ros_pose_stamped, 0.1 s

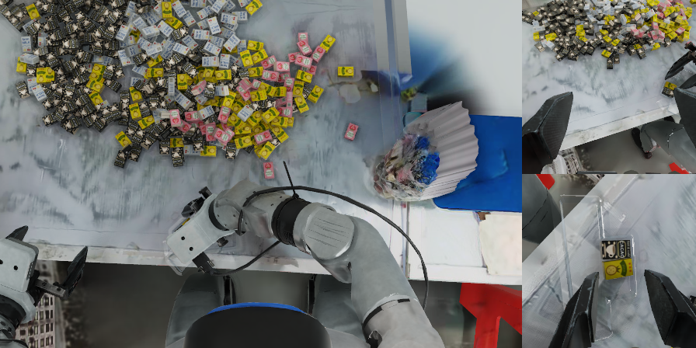R 208 110 26, -5 49 -87, 77 58 28, 37. L 168 285 197, 76 -31 -58, -36 -93 2, 82. Camera 97 5 1076, 18 0 -98, -2 -100 0
right_pose: {position: {x: 0.2083, y: 0.1103, z: 0.0262}, orientation: {x: -0.404, y: -0.879, z: -0.217, w: 0.131}}
right_gripper: {position: 0.0372}
left_pose: {position: {x: 0.1677, y: 0.2848, z: 0.1965}, orientation: {x: 0.874, y: -0.158, z: 0.450, w: 0.093}}
left_gripper: {position: 0.0822}

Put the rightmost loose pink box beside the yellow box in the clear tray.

right_pose: {position: {x: 0.2084, y: 0.1079, z: 0.0370}, orientation: {x: -0.415, y: -0.872, z: -0.220, w: 0.134}}
right_gripper: {position: 0.0382}
left_pose: {position: {x: 0.1678, y: 0.2847, z: 0.1967}, orientation: {x: 0.873, y: -0.159, z: 0.451, w: 0.093}}
